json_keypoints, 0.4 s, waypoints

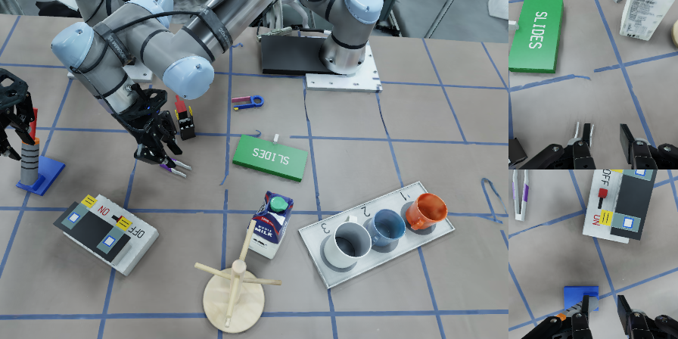R 523 -389 227, 5 -2 -100, 94 -32 5, 35. L 461 -129 107, 17 44 -88, 96 -26 6, 35. Camera 881 -1 772, -51 8 -86, 2 100 8
{"right": {"points": [517.1, -387.0, 347.3, 497.1, -380.4, 226.0, 549.1, -398.2, 229.0]}, "left": {"points": [440.5, -181.7, 213.2, 487.5, -136.5, 108.8, 434.5, -122.0, 105.7]}}

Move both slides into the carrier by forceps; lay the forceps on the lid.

{"right": {"points": [517.2, -386.5, 347.3, 497.5, -380.5, 226.0, 548.9, -397.9, 229.0]}, "left": {"points": [383.3, -234.5, 160.3, 433.6, -191.5, 56.4, 383.5, -168.1, 56.5]}}
